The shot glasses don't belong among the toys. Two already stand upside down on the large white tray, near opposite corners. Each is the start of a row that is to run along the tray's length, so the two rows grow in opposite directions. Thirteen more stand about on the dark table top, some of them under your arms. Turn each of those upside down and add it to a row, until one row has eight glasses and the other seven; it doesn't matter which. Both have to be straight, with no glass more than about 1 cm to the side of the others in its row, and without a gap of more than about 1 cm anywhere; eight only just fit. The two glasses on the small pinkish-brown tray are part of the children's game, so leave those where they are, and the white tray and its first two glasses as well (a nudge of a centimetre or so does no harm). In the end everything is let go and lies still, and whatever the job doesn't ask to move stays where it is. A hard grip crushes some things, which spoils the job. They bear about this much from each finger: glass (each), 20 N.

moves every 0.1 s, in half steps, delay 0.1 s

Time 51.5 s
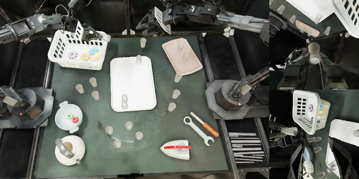C566 R504656390420558514559579515051 L464652379577558527444540573025

R507544532509498470500 L494514490499476524500
R508546536509500470500 L497516486499478522500
R508544538509500470500 L501518484495474522500
R508546536509498470500 L507522478493472524500
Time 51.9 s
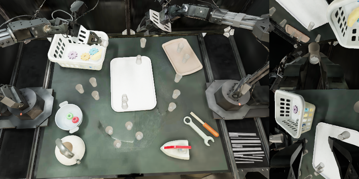C566 R506664395431571516572566519051 L462655375562570535427536557025

R510546536509498470500 L513530471491472526500
R508542536509500470500 L517538467491474526500
R508544536509500470500 L522540463489472526500
R508542536509498472500 L528542459487472525500
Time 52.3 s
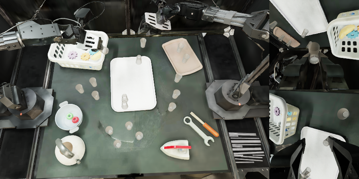C566 R508672400445582519583550523051 L464661368544581539412529537025

R508542536509498472500 L532544455485472525500
R508542534509500472500 L536544452483472525500
R505542528509500472500 L540546450479474525500
R503542526509500472500 L542548446479474525500
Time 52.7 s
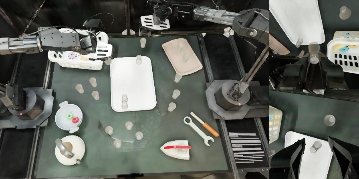C566 R511681405461589522591533526051 L469668359523591534403519516025

R501538522509500472500 L544548446477474525500
R503536522509500472500 L547550442475476523500
R499522516507500482500 L532536463483484515500
R499516512505500484500 L531538467487488513500
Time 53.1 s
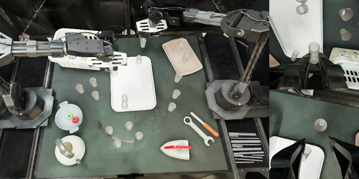C566 R512687408476594525594516529051 L476675350507597523400507499025

R497514514507500486500 L535542468489490512500
R497516512507500486500 L540544464489490512500
R496510508504502490500 L529532473494494508500
R496508508502502494500 L519530485
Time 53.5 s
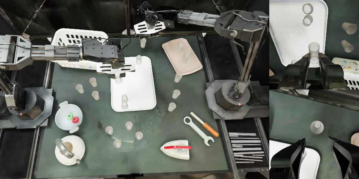C566 R512690409485595527595507530051 L481681344499599516400501493025

R496506508504502494500 L516530491
R496506508504502496500 L516530491
R496504506 L514528491
R496502506502502498500 L512524491
